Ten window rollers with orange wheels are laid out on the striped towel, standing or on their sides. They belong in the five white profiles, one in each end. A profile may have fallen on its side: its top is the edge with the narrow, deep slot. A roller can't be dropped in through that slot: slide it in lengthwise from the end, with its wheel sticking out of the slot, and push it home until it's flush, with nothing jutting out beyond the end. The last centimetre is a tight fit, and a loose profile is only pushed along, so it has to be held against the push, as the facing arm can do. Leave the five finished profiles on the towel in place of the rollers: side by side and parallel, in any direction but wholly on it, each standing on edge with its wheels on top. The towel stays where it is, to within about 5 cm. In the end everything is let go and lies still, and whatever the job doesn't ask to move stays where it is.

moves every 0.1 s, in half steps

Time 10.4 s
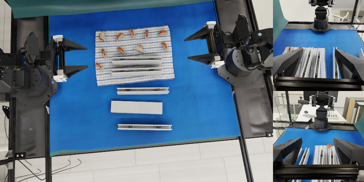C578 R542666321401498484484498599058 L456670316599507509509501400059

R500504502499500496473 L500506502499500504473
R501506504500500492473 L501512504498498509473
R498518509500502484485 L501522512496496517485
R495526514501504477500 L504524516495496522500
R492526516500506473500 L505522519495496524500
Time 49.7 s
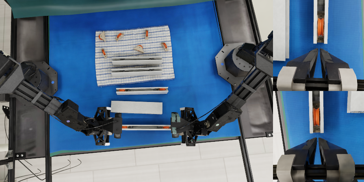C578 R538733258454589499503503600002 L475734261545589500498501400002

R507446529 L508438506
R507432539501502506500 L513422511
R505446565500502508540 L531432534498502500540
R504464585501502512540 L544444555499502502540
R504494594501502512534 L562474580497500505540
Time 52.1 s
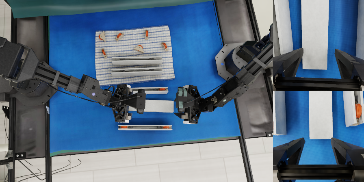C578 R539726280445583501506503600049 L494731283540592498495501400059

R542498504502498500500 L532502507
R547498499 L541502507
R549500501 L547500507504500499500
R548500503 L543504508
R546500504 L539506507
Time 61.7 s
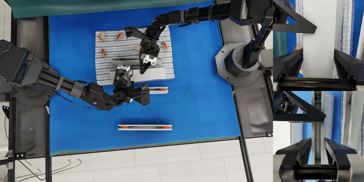C578 R501710315464563431495573568021 L494714315535565568506570429051

R502508500
R502508500 L494492501502502501514
R502508500 L487486499502504501509
R502508500 L482480492502502500507
L475482483
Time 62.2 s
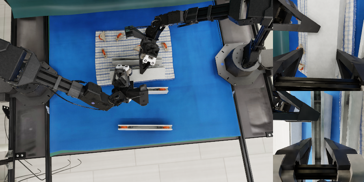C578 R501711316464563431496573568021 L493712315536564568505572430060

R512498489504498501490 L468478470496500501500
R521494477509498502490 L461476464490498500500
R525492451526498504490 L447494459473500500500
R524480429539498509490 L437514457459502499500
R526480408554496512490 L427532460444500499500
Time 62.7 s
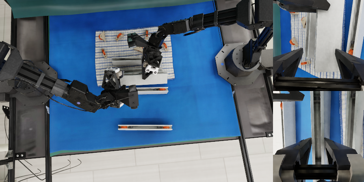C578 R504713308464574444498560580021 L484708307539573556506559419060

R528480401563494514490 L421542463436498499500
R519482397567492515490 L418548464430498498500
R511484397569490515490 L418550464428496499500
R506488410563488516490 L426544466436496501500
R505496425555488514490 L437540470445494503500
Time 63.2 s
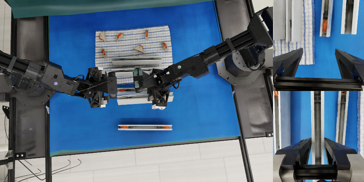C578 R509714286462591483495517598021 L469715299542590515506514401060

R507534459539492507490 L458532477464496502500
R509560486524494505490 L474524486476494504500
R502568500511496504490 L484520492489496505500
R501568504505496503490 L489518496493496506500
R502554500 L494518499497498505500
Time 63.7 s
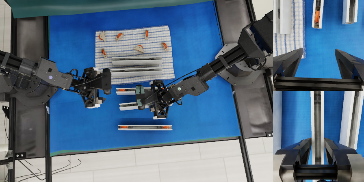C578 R510727283461592495492503600021 L465717297542591505507502400060

R502540500 L493518497497498505500
R506526501 L492518500497498505500
R511520502502498500490 L488520501497498507500
R502510501502500500490 L500516498497498505500
R490498500500502502490 L511512495
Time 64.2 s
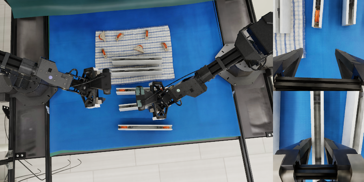C578 R509730282459591494492503600021 L465717297542591505507502400060

R492500500 L509512496
R494502501 L507512496
L503514497
L501516498
L500516498497498505500
L500516498497498505500
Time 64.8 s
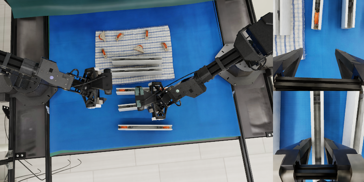C578 R508730282459591494492503600021 L466716297542590505507502400060

L500516498497498505500
L501514498
L501516498497498505500
L500516498497498505500
L500516498497498505500
L501514498
L500516498497498505500
R500500500500500500514 L501504506497496503500
R500500500500500500513 L502494516497492503500
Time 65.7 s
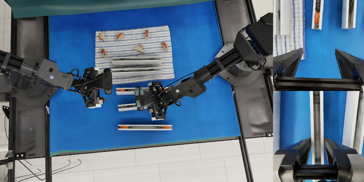C578 R508730282459591494493503600027 L466716297542591505508502400060

R498488500499500502510 L506500550495482505473
R496470499497500507500 L510512578496474507473
R501460496497498507500 L516524611496464507485
R506452492497498505500 L522532626495460505500
R519450510498502500500 L521538633495458505500
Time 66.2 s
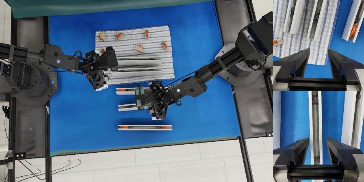C578 R509728282459591495493503600032 L468717319538591513529502404033

R529452526500506498500 L522538637495458503500
R535456553499518496500 L521538635497460503500
R535462578499530496500 L520538637496460501500
R538474608499544494500 L522538637496458499500
R542482626499550496500 L520540637498458499500
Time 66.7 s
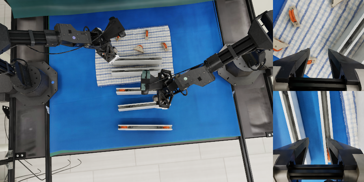C578 R516722297463593502514503599032 L472723349532591524556502417033

R545488637501556496500 L518542619498464499500
R547490639501556498500 L515544599498470499500
R549492640502558500500 L513540563498480499500
R551494638504558501500 L508536533496488499500
R551496638505556503500 L505528511496494499500
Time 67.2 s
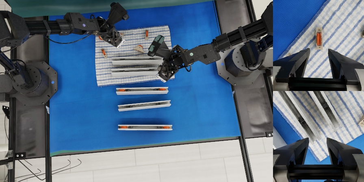C578 R525722327469593519556502583032 L474729366529591530569502427033

R550498634505554503500 L503520505496494499500
R544512617505548503500 L502514501496494499500
R539528598504540501500 L502514501496496499500
R529538569504528501500 L500514502
R524546550504518499500 L502514500
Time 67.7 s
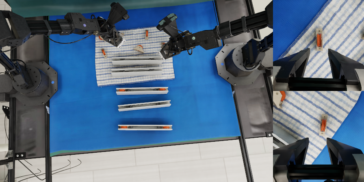C578 R532726350474592530580503560032 L474729366529591530569502428033

R525542529503510497500 L502514500
R527538520503506495500 L500514500
R509516512502502500500 L500514500
R490498509501500504500 L500514500
R491494506 L500514500
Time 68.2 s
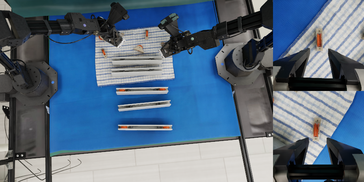C578 R533730353474591532582503557032 L474729366529591530569502428033

R495494503 L500514500
R497496503 L500512500
R499498504 L502506500
hold
hold
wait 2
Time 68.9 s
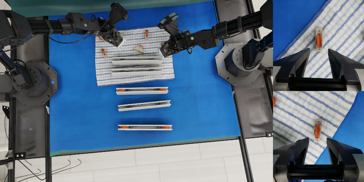C578 R532729353474591532582504557032 L474731366529591529570501429033

hold
hold
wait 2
R499504496501504498500 L501506498
R501510494501508498500 L505510495
R498520490500510500500 L498528492499498502500
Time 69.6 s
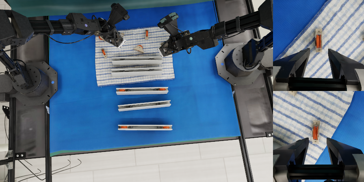C578 R532730354476591534585503553032 L475732366529591529571500429033

R495530489500510500500 L491542490497496505500
R502538489500506498500 L489546488499496504500
R512542489 L491544488
R514534489499498496500 L492536483
R520530487501498494500 L490530482497502505500
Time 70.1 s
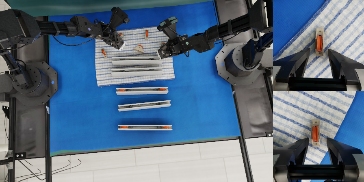C578 R532737354478591535587503549032 L474738367528591530573501431033

R506514492500500498500 L496514493499502502500
R495502497500500502500 L502504501500500500500
R499504496500500500467 L502504501500500500468
R499504496498500500467 L502506500500500500468
R501504494498500500481 L498506499498498500482
